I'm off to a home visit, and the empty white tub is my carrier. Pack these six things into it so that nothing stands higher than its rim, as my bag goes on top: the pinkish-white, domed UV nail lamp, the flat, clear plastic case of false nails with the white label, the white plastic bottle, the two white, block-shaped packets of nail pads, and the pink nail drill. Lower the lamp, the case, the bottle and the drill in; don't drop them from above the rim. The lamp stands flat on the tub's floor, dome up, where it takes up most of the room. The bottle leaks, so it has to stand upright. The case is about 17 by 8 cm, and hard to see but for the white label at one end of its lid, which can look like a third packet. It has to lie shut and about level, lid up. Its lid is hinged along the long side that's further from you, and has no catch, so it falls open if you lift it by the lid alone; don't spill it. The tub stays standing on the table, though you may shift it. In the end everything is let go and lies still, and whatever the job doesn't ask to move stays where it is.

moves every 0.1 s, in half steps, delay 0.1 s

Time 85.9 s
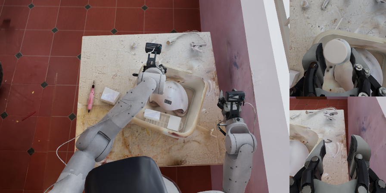C569 R592747351498522597600499502041e586772222 L515754385509570571599498489046e455729288

L497566500
L504570499
L500568497
L500564497
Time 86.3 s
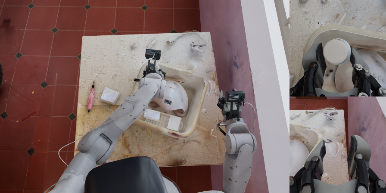C569 R592747351498522597600499502041e586772222 L514767386506570571600500491046e456732285

L502556499
L500554497e497506497
L500540497e496502501
L494528502
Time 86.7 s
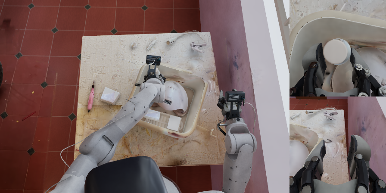C569 R592747351498522597600499502041e586772222 L515778385507571570600499490046e456735284

L497524503
L500524500
L502518499
L500514500
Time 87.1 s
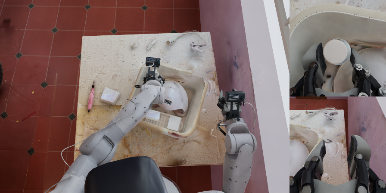C569 R592747351498522597600499502041e586772222 L514782386506571571600500491046e457735283

L500512500
L503512500
L503512500e494494505
L502514499e492494507
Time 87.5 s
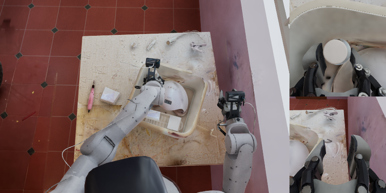C569 R592747351498522597600499502041e586772222 L514785385507571570600499491046e457735283

L492504507
L495500504501500502514
L497500503500500500512
L497500503500500500509
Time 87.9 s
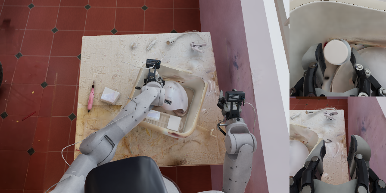C569 R592747351498522597600499502041e586772222 L515786385507571570600500490051e457734284

hold
hold
hold
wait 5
L500452494
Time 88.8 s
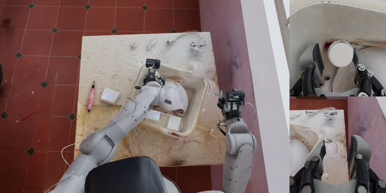C569 R592747351498522597600499502041e586772222 L514786386507571570600500490056e456734284

L501404489
L501372489
L495374485501504502500
L466422485494502502493
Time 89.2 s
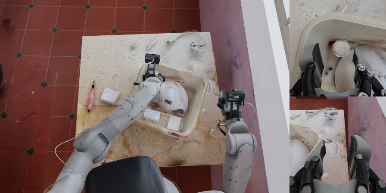C569 R592747351498522597600499502041e586772222 L513769383506572569600500491056e450732287

L444466485490500501493
L427494483487498501495
L455496488492500499500
L455500488490500501500
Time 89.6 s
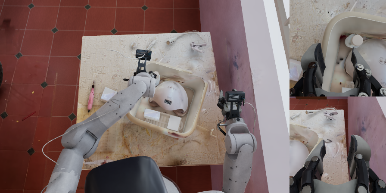C569 R592747351498522597600499502041e586772222 L502761380505577564600501491050e440729291

L445506482486502502500
L426504485486500502500
L451502489492500499500
L453504488492500499500
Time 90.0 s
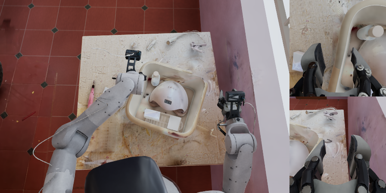C569 R592747351498522597600499502041e586772222 L490762377504582557600501491050e431729291

L443508480484500500500
L427506483484498500500
L451502489490498501500e454480502
L450504488490500501500e452474502
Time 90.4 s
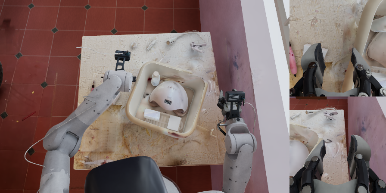C569 R592747351498522597600499502041e586772222 L479764374504587549600500491050e423729290

L437502488488500505500
L424506486487498503500
L453504488490500501500
L451504487490500501500e459474496
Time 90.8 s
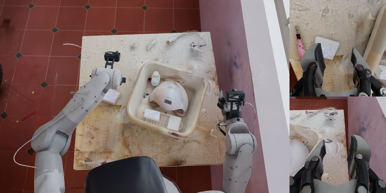C569 R592747351498522597600499502041e586772222 L466765372503591541600501492050e414725290

L443506483486500502500e452466497
L420504490487498506500
L447504491491498502500
L448506489490498501500
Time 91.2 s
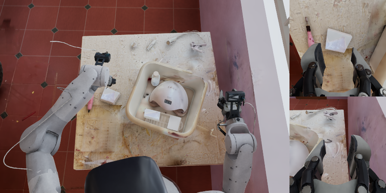C569 R592747351498522597600499502041e586772222 L455766369502594533600501492050e406720288

L442508482486500502500e464470492
L425508483484498503500e460464490
L444506493490498504500
L451522492493498504500
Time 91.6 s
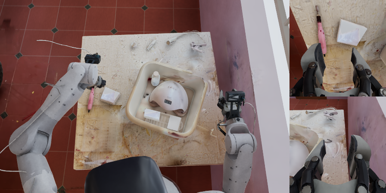C569 R592747351498522597600499502041e586772222 L443767366502597524600500492050e399716286

L452540484491500502500
L445548482490500501500e471490485
L463536487493500501500e477480491
L474532494
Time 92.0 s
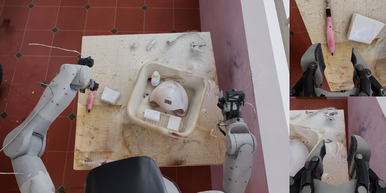C569 R592747351498522597600499502041e586772222 L434774363502598518600500492050e395716284

L488536495
L492540491
L493534492e495494497
L495526494e494488500
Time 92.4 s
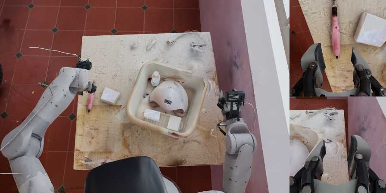C569 R592747351498522597600499502041e586772222 L432780363501598518600501492050e394716283

L489520496
L495516497
L497516497
L497516497
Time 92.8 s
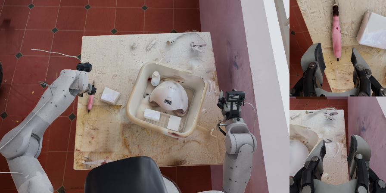C569 R592747351498522597600499502041e586772222 L431783362500598518600501492050e393715283

L498516494e498488501
L499516496e497484503
L493508498
hold
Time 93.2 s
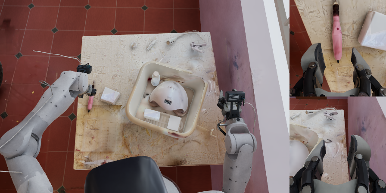C569 R592747351498522597600499502041e586772222 L430786362501598518600501492050e392713283

hold
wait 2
L500522497499498498500
L500544494
L499554490
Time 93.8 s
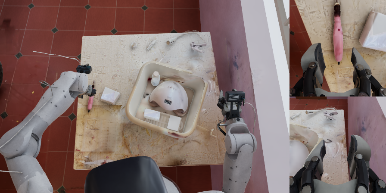C569 R592747351498522597600499502041e586772222 L430789362501598518600501493050e393714283

L502552490
L500546494
L502542496
L500526497498498501461
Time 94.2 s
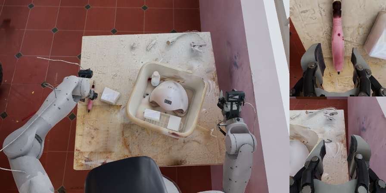C569 R592747351498522597600499502041e586772222 L430798361501598518600500493050e394718282

L500510497498498501461
L500502500500500500473
L502502499500500500489
L502502499500500500489
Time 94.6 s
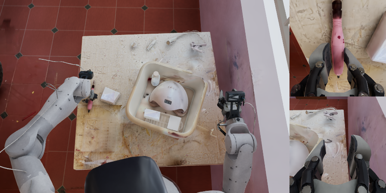C569 R592747351498522597600499502041e586772222 L430800361500598517600501494022e394718282

L502502499500500500489
L500460500
L500418500
L510392505502502499490
L523390502502504499490
L540398497502508499490
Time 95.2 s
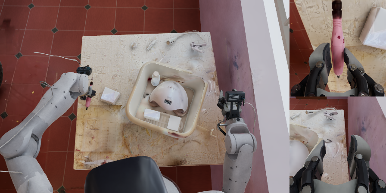C569 R592747351498522597600499502041e586772222 L430786360500599516600501493022e392713283

L553404497503510500490
L560410493502510499490e513442518
L566412491502510499490e519436518
L534446497503506503490
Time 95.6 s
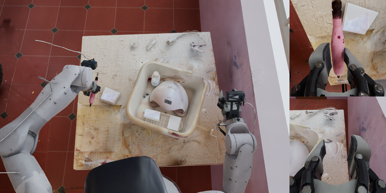C569 R592747351498522597600499502041e586772222 L441768358502599516599500488022e393704285

L513480499
hold
hold
hold
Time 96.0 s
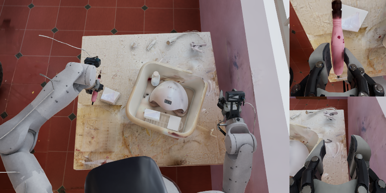C569 R592747351498522597600499502041e586772222 L444763358502599517599501486022e395700287

L530498498500502503490
L559496494501504504490
L578496493502506506490
L549496495501504504490e531472518
L549498495501506504490e536466517
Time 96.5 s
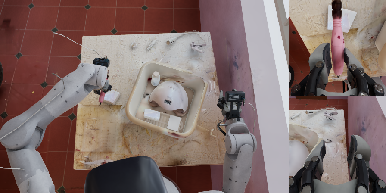C569 R592747351498522597600499502041e586772222 L455763357500599517599503484022e401699290

L551496501504504510490
L574496494502506509490
L547496496
L546496498501504504490
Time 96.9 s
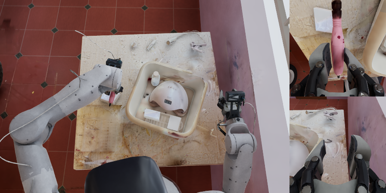C569 R592747351498522597600499502041e586772222 L466762356496598518598508481022e410694294

L557498498502502506490e556470513
L577496491502506506490e571466515
L538494501504504507490
L543496500502504506490
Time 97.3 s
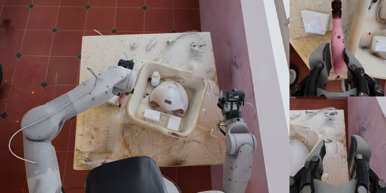C569 R592747351498522597600499502041e586772222 L477762354493598519597512478022e420690296

L558498497501504507490
L576496493501506507490
L547496499e552476500
L544506499503502503490e556480497
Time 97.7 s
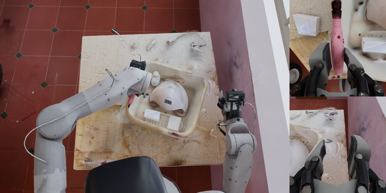C569 R592747351498522597600499502041e586772222 L489762353490598520596515475022e432689297

L551512504505502509490
L564516495502504509490
L540540497
L511564501
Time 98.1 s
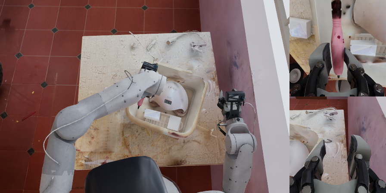C569 R592747351498522597600499502041e586772222 L500764353486597522594520474022e444689297

L500570500
L502570499
L502574499
L500572497
